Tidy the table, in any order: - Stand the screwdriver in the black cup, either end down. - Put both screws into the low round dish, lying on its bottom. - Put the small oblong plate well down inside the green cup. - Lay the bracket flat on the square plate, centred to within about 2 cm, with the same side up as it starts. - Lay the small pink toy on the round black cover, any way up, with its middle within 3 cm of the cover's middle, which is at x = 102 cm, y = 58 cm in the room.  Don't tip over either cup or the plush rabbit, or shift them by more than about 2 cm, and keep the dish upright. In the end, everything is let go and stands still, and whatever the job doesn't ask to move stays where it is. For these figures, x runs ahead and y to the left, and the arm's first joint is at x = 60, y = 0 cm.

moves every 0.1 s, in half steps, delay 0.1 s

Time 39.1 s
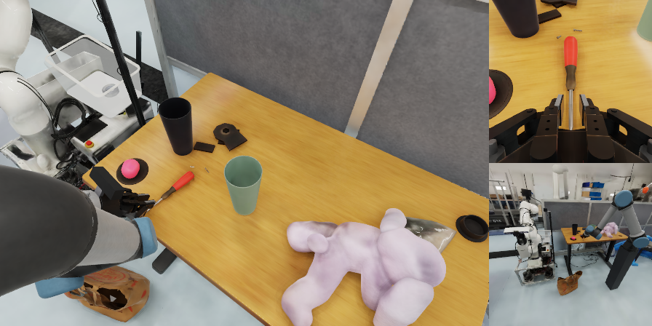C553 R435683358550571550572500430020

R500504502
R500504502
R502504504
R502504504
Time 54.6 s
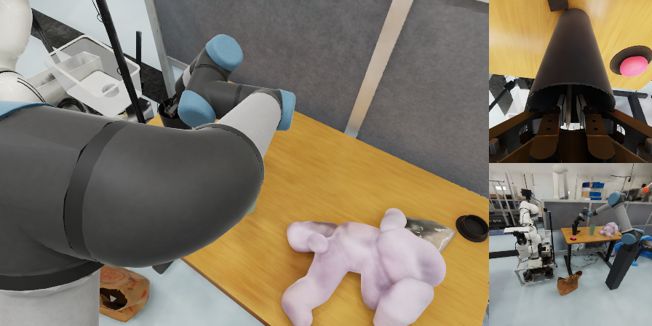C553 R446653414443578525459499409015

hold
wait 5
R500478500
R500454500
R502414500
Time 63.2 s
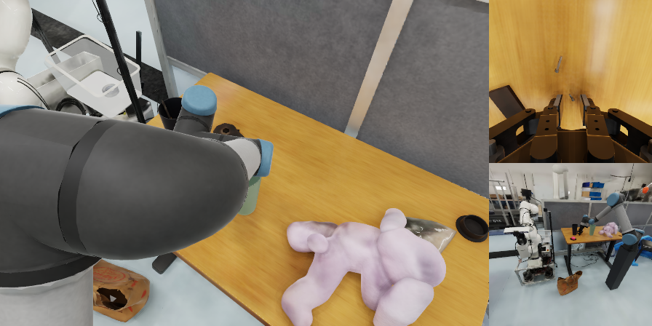C553 R458689393478597514445499416022

R500508498
R500508498
R500500500
hold
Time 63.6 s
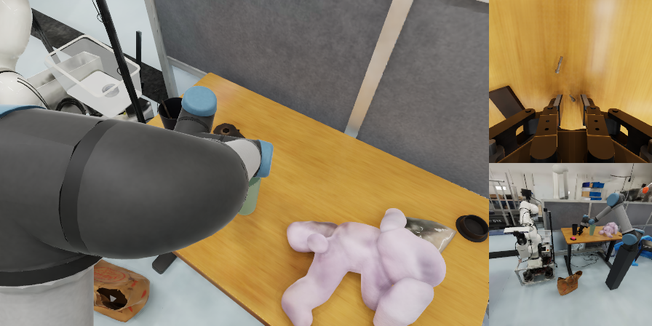C553 R458689393478597514445500416022

R500498498
hold
R500498500500500500485
R500498502502500500485
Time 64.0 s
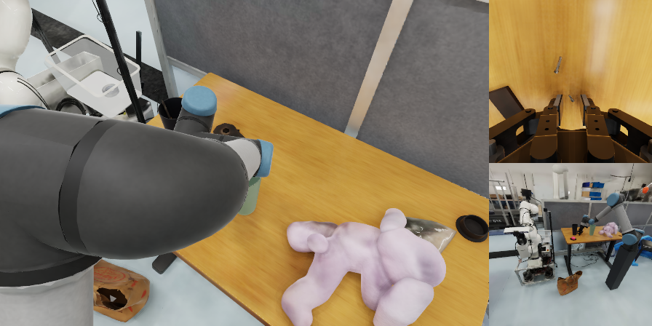C553 R458689393478597513445499416022

R500498502502500500479
R500498500500500500493
R500498500500500500494
hold
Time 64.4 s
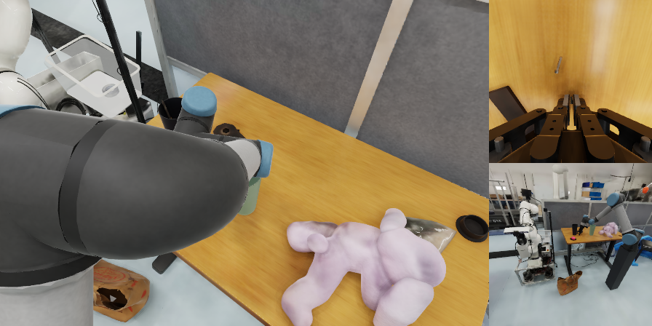C553 R458689393478597514445499416004

hold
hold
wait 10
R498482502
R496468502
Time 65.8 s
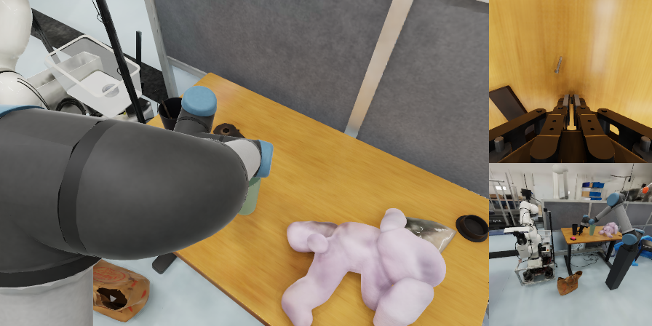C553 R458689393478597514445500416004

R496436502
R498418500
R500402500
R500404500
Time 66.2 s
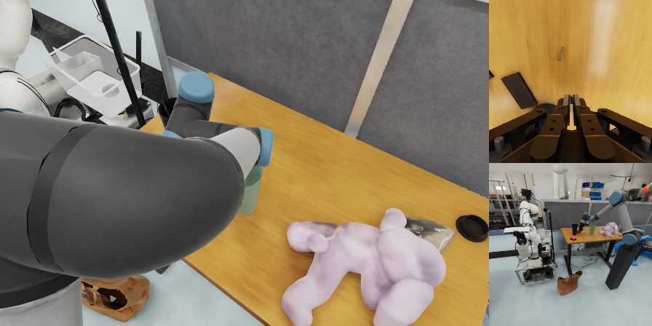C553 R458676393478597514445500416004

R500438502
R500472502
hold
hold
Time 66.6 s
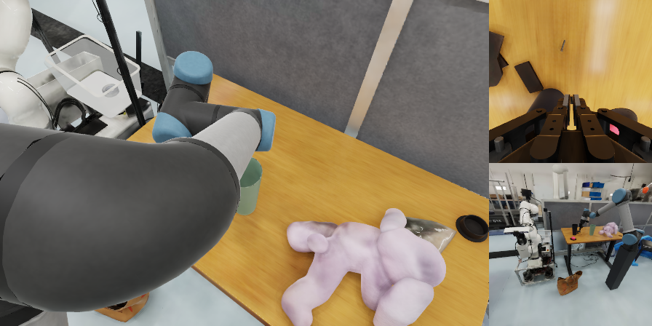C553 R458668393478597514445500416004

hold
R518502507
R571504524500500496496
R655510544500500492496
R741516555499502488496
R817524547497502486496
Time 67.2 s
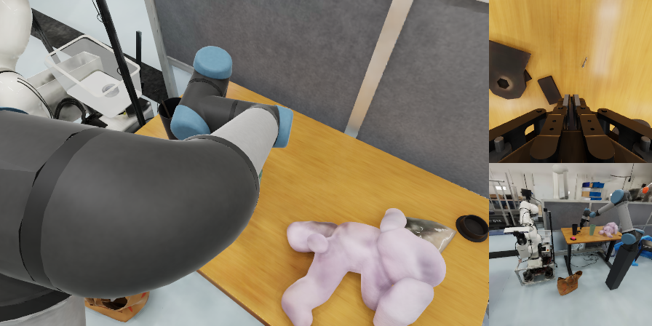C553 R480668399482597515445502416004

R724518526497502490496
R759522504495500488496
R811526473493500488496
R781524473495500488496
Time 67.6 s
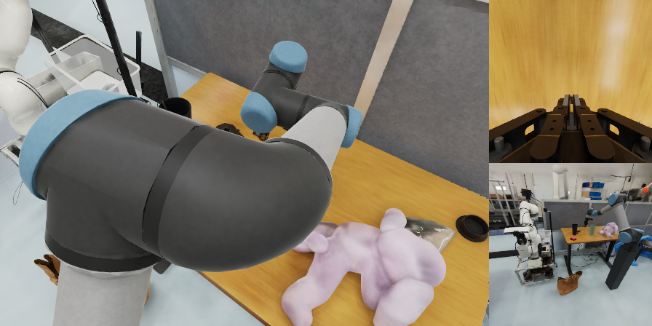C553 R522671402488598513445505417004

R787528436493500490496
R815532397491500490496
R783528404492500492496
R762530376490500495496
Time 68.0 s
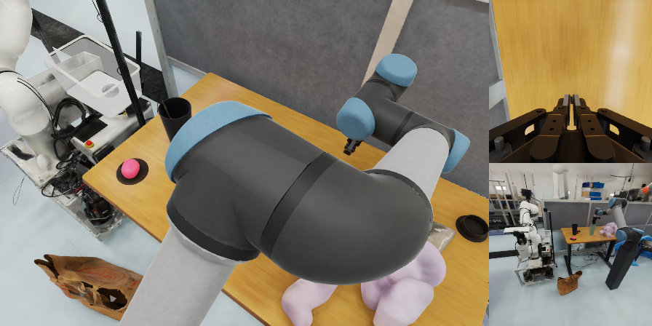C553 R579674390495599510445506417004

R758530346490500495496
R731526361492500494496
R689526358492500496496
R664526357490500499496
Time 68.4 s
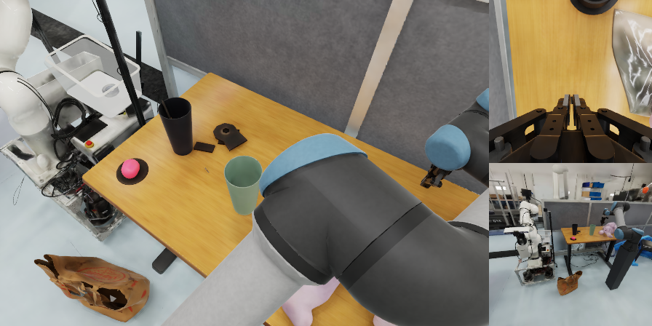C553 R621678366499600504445503416004

R691528327490500499496
R614522384494500500496
R549514445
R511510483
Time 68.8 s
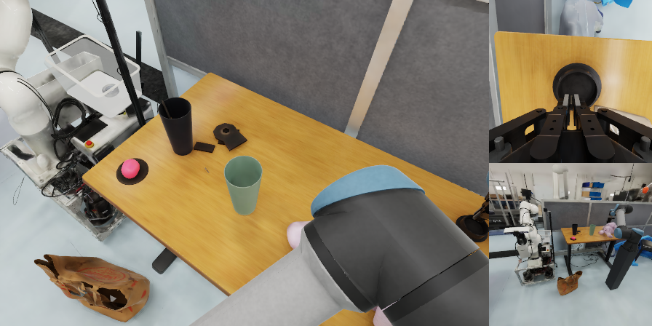C553 R646681344500600500445500416004

R500508496
R498510498
R498510498
R498508498
R498508496
R498510498
R498508498
R500508498
R500506498
R500506498
R500506498
R498508498
R498508498
R500506498
R500504498
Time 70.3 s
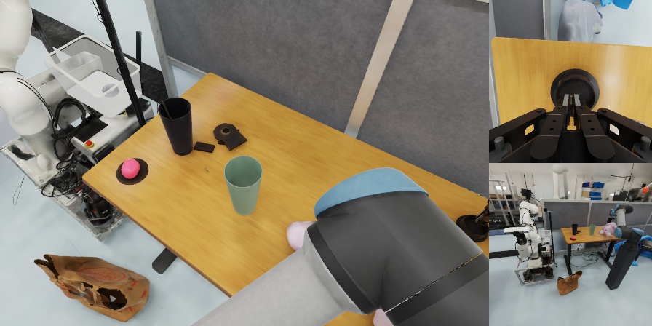C553 R647681343500600500445500416004

R500504498
R498506498
R498506498
R500504498
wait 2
R498506498
R498506498
R498504498
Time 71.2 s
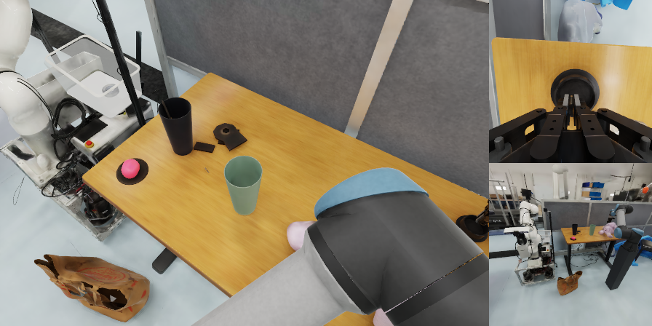C553 R647681343500600500445500416004

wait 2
R498512492
R493522486
R493518486
R498510492
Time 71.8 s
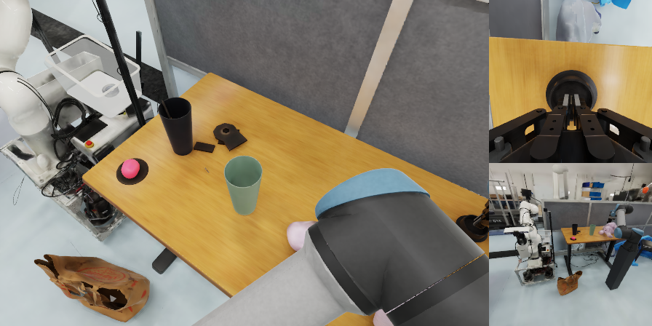C553 R646684341499600500445500416004

R502506498
R502508500
R500512500
R500510498
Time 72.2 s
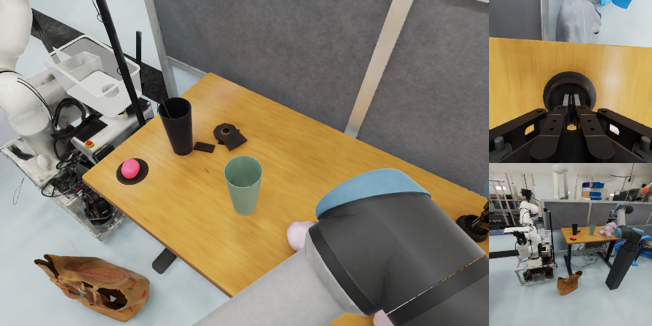C553 R646685341500600500445500416004

R498510498
R498508498498500500514
R498508500498500500505
R498506500498500500505
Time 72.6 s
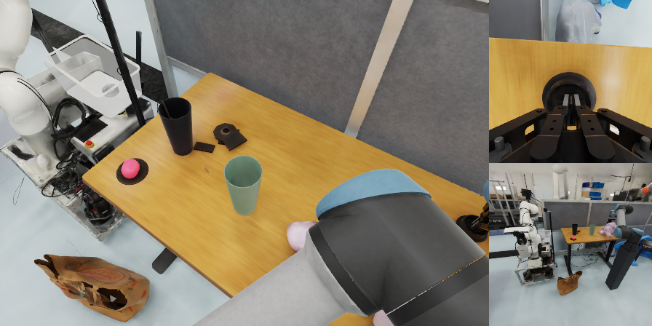C553 R646686341500600500445500416015

R498504500500500502495
hold
hold
R500504500
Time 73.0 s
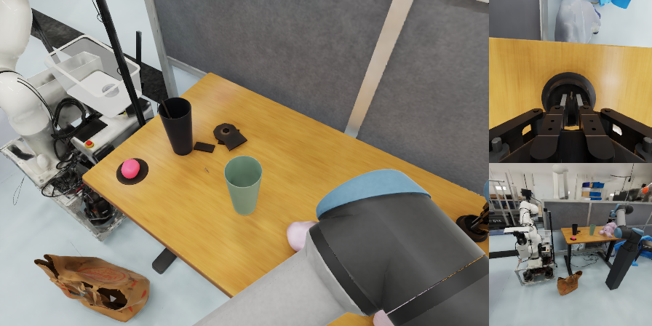C553 R646686341499600500445499416010

hold
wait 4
R500476500
R498452500
R490414505
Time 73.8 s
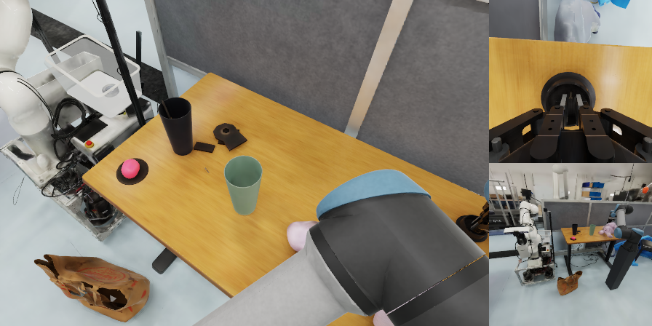C553 R646685341499600499445499416010

R480392509
R467376516500500498532
R457376520502500498532
R449380525502500498531
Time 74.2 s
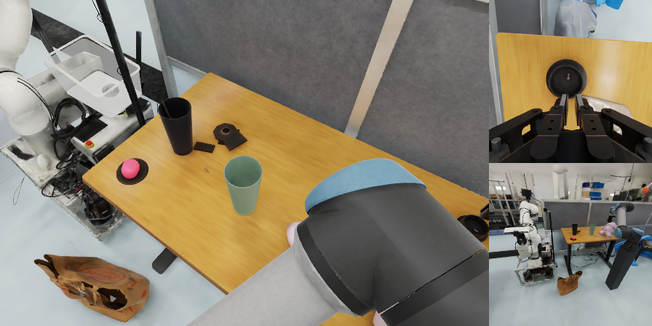C553 R642668342499600499445498416017

R443384525502500498518
R437390525500500498505
R433392526
R455428518
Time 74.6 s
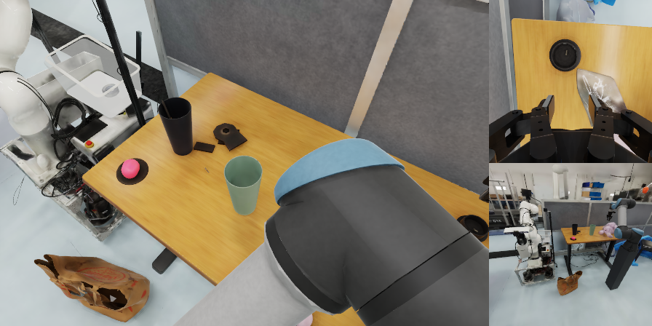C553 R632649346499600500445499416042

R478462509
R498492500
R498492500
R500492500
R500492500
R500492500
R498492500
R498492500
R500494500
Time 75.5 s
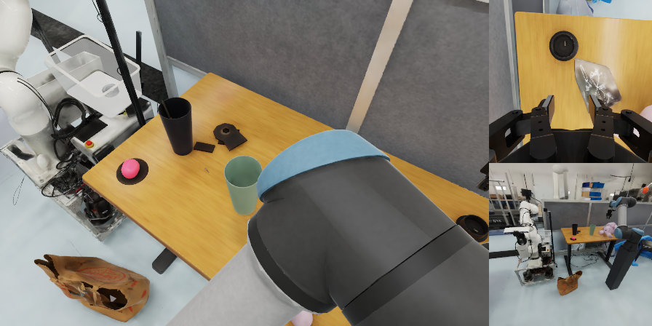C553 R628643348499600500445499416042

R500496500
R500496500
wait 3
R474510529504498502500
R398544608511492509500
R283590706521484521500
R319574668517486519500
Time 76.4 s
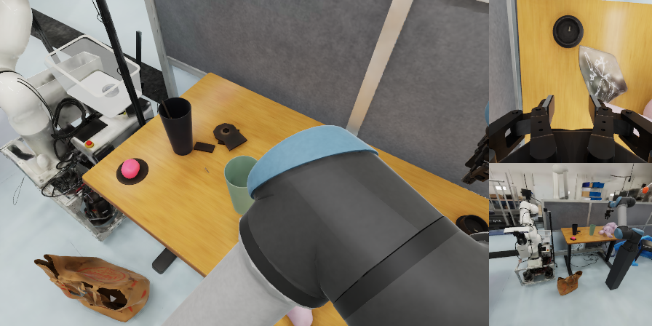C553 R618647359496600504448501415042

R242596688521482527500
R338560607511488517500
R179602674518480531500
R311558592509488520500
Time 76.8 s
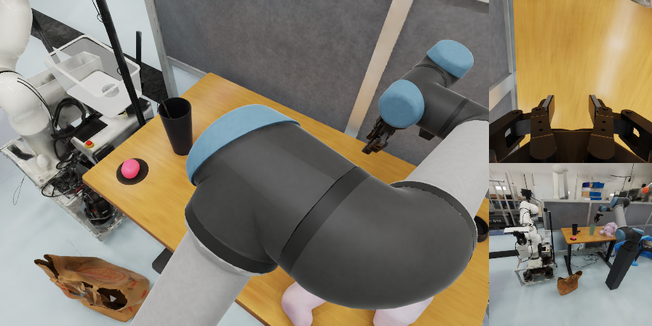C553 R576661390481597514456505410042

R147596631514480537500
R299554565507488522500
R150584579508480538500
R154572539506480538500
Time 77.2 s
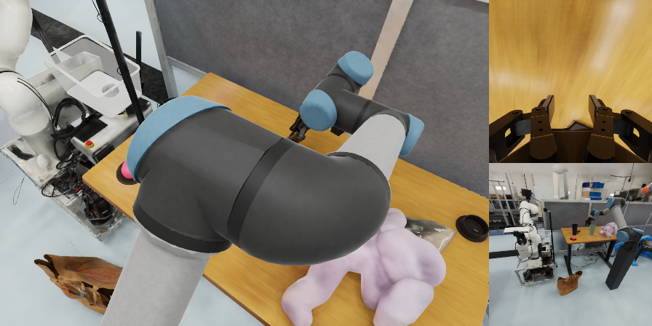C553 R528673408463591518465505407042

R191564527504482534500
R270542499501486524500
R355528492499490516500
R375526491499492514500
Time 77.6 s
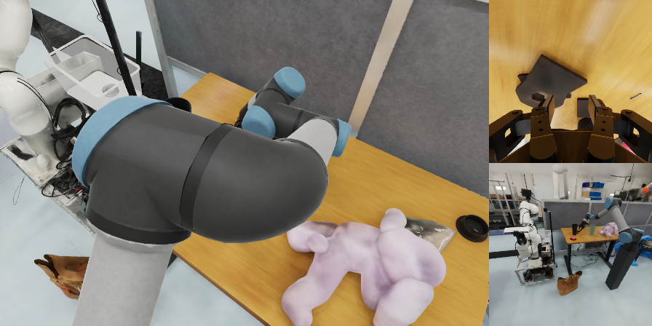C553 R475683411444582515475501403042

R468512496
R498510498
R498508498
R498508498
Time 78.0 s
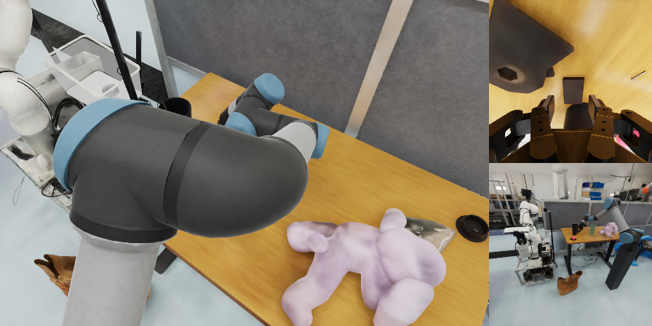C553 R471684411443581514476500403042

R498506498
R498506498
R498504500
hold
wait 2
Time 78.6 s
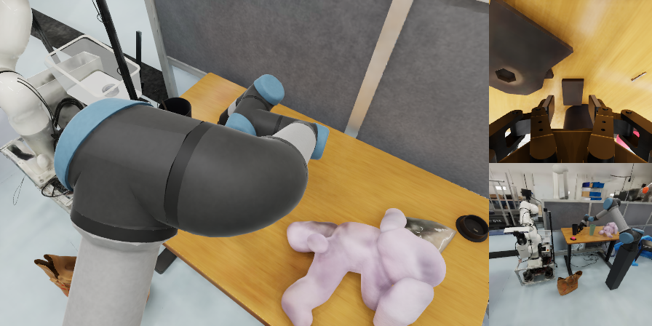C553 R471684411443581514476500403042

hold
R500502500
R500504500
R500506500
R498506500
R498506500
R498506498
R500506498
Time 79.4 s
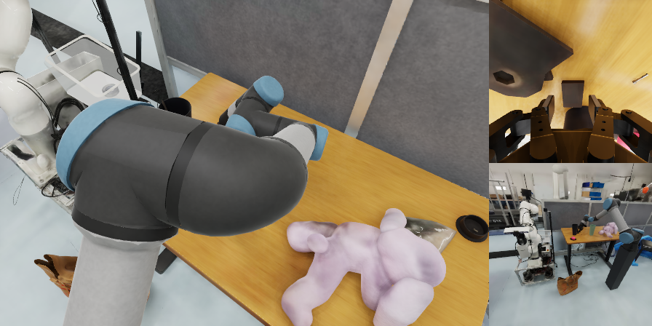C553 R471685411443581514476500403042

R498506498
R498506500
R498506500
R500506500
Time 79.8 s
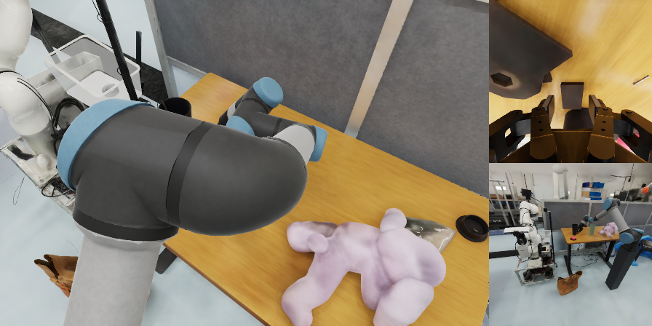C553 R470686411443581514476500403042

R500506500
R500506500
R500506500
R500506498
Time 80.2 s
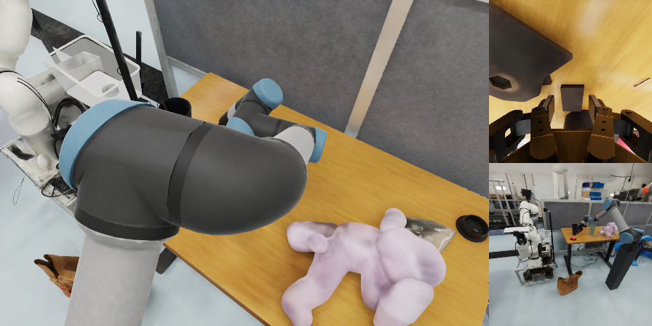C553 R470687411443581514476500403042

R500506498
R500506498
R500506500
R500506500
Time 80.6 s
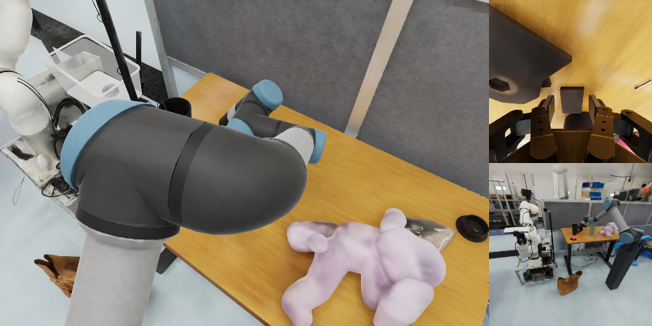C553 R470688411443581514476500403042

R500506500
R500506500
R500506500
R500504500
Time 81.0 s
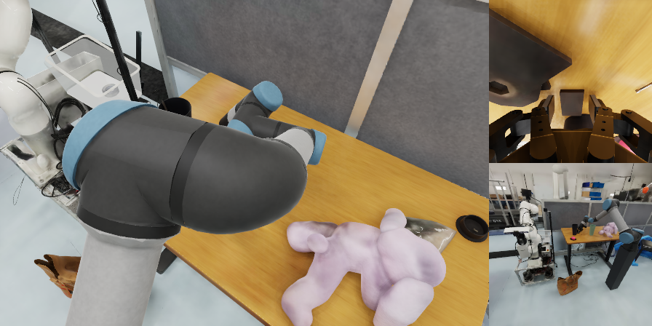C553 R470689411443581514476500403042

R500500500
hold
R500498498
R502498498
R502496498
R502496500
R502494498500500500490
R502494500500500500490
R502494500500500500460
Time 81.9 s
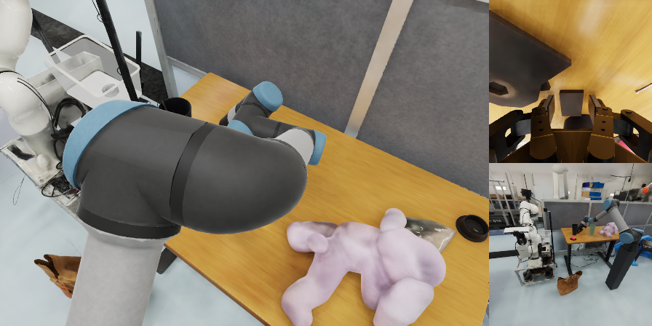C553 R470689410442580514476499403032

R504492500500500500468
R504492500500500500469
R502494498500500500473
R502494500502500500473
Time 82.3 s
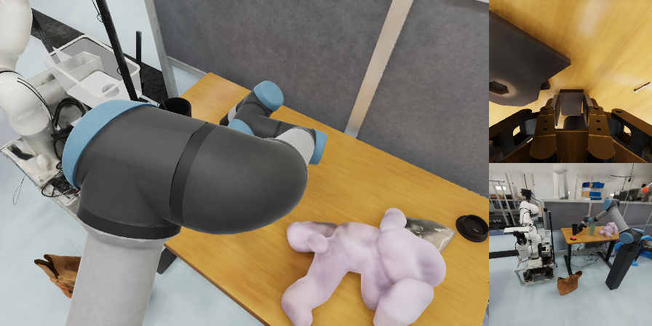C553 R470689410442580514476499403027

R502494500502500500473
R502494500
R502494500
R502494500
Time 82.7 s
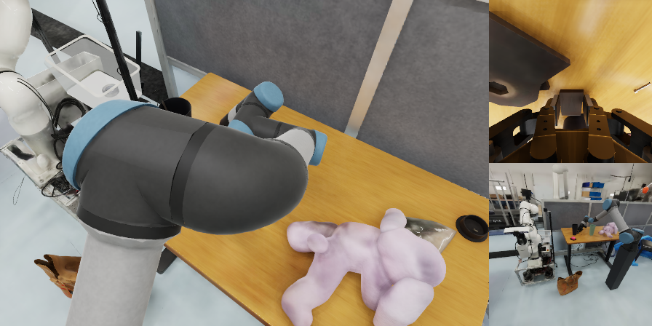C553 R470689410442580514475499403027

R502494500
R502496500
R502496500
hold
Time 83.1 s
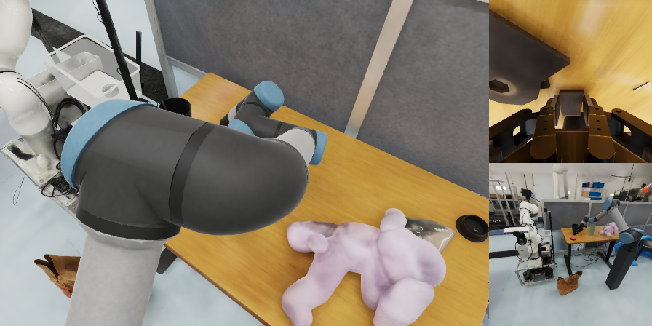C553 R471688410442580514476500403027

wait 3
R508482502498500496490
R514466503496502492490
R532430494491504482490
R541406486489508475490
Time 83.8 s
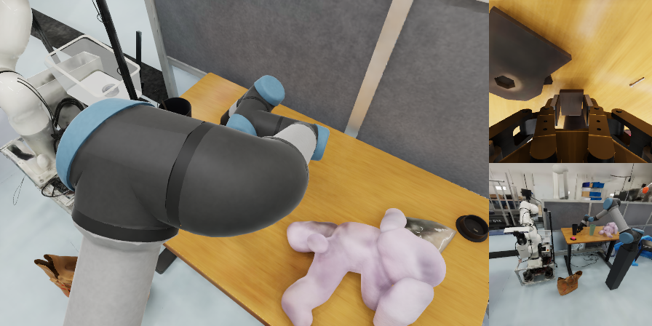C553 R473684410445582513475499403027

R549386473486510471490
R544386468488510471490
R542388460488510471490
R542390456488510469490
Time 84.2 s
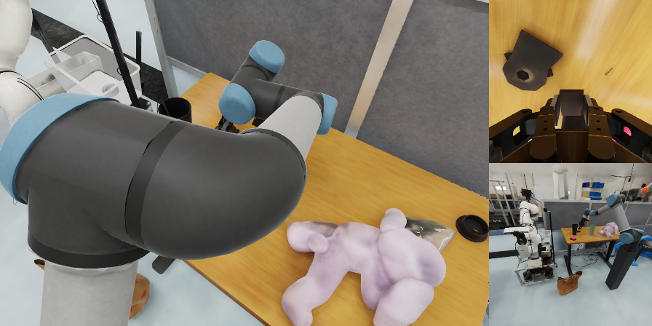C553 R481666405460591509469496405027

R541392450486510469490
R539392448486510471490
R539394444486510471490
R537394444488510471490
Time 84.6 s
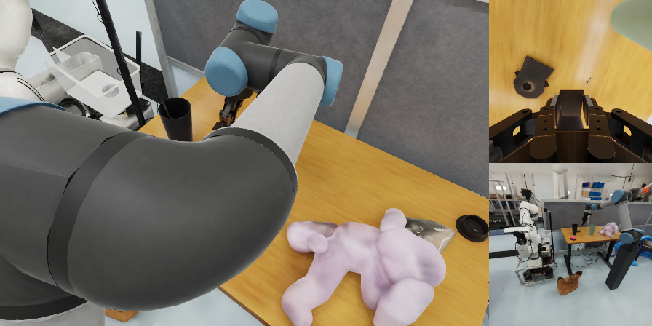C553 R488647395479598503462494408027

R537396440488508469490
R537394440488508471490
R524432461491506480490
R509468485496504492490
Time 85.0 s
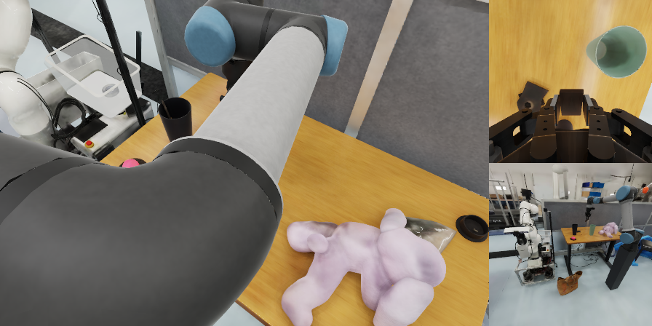C553 R496627383498600495456495410027

hold
hold
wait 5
R503508484498502494490
R507522446489508479490
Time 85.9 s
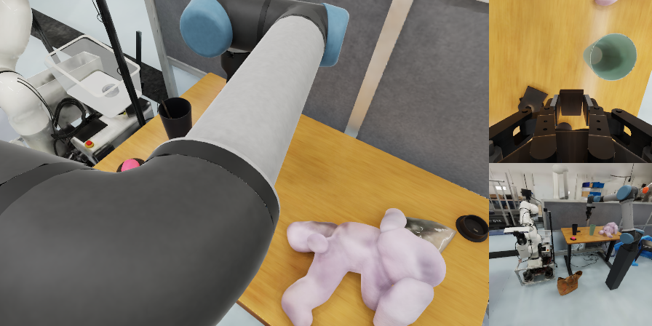C553 R496627383499600494455494411027

R515536399478514459490
R519536371475518445490
R521526375479516445490
R517512409488512461490
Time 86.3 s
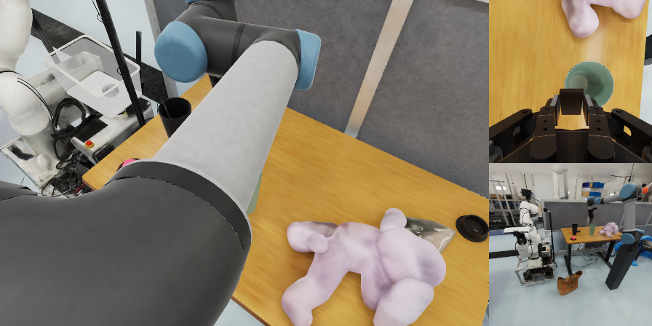C553 R499633364526594480446497416027

R510502457495506480490
R503498488
hold
hold
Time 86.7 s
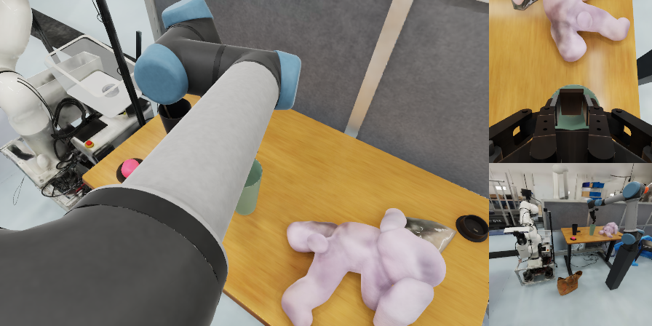C553 R500634358533591477443500418027

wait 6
R500512500
R500524500
R500534500
R500536500
R500536500
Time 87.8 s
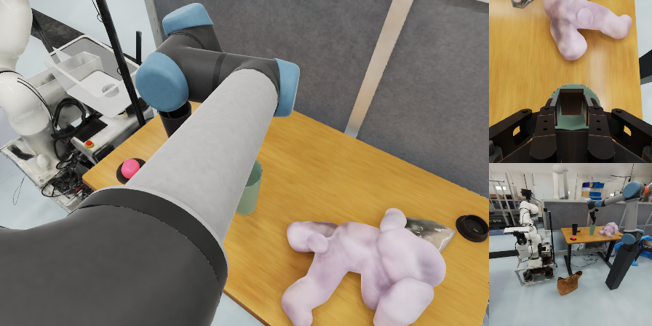C553 R500637358533591477443500418027

R500534500
R500526500
R500526500
R500524500
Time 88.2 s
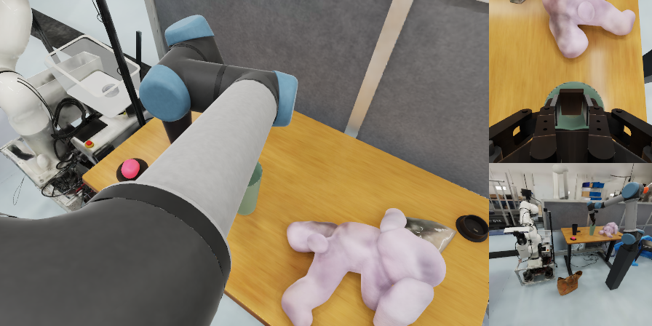C553 R500642358533591477443500418027

R500528498
R500524498
R500524498
R500522500
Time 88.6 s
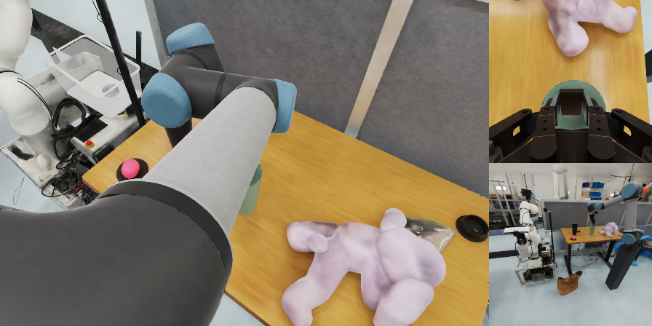C553 R500645358533591477443500418027

R500520500
R500518500
R500518500
R500518500
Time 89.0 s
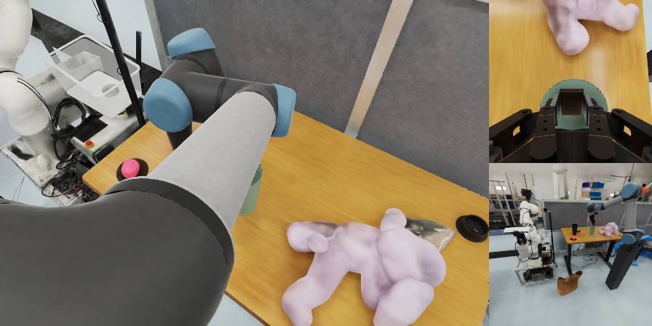C553 R500648358533591477443500418027

R500516500
R500514500
R500514500
R500514498
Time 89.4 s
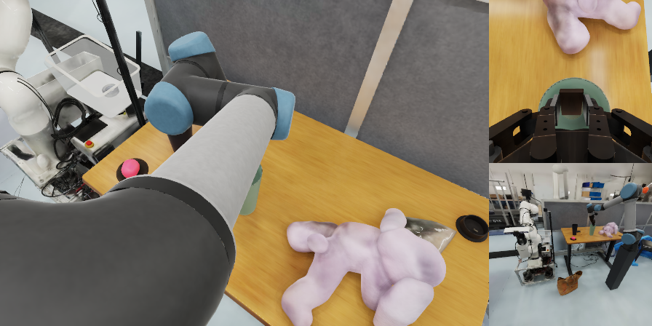C553 R500649358533591477443500418027

R500512498
R500512498
R500512500
R500512500
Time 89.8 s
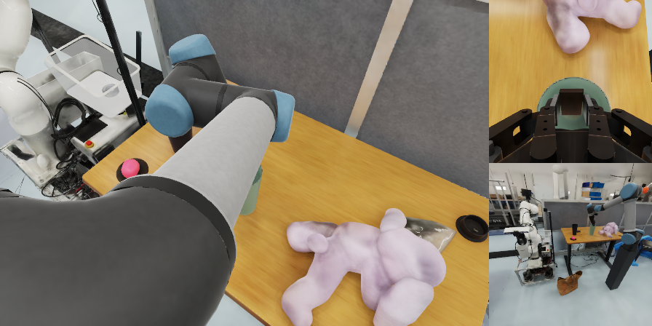C553 R500650358533591477443500418027

R500510500
R500510500
R500512500
R500512500
